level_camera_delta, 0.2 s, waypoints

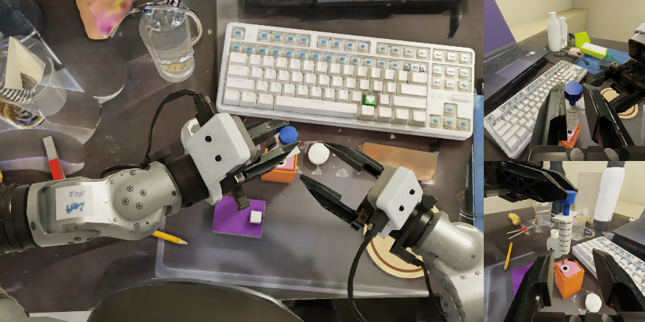R 90 591 134, -81 9 58, 58 -3 81, 41. L 46 537 152, 87 20 45, 46 0 -89, 19. Camera 729, 0 97 23, 100 0 0

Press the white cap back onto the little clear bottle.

R516526505488501486501 L489464507500495498481
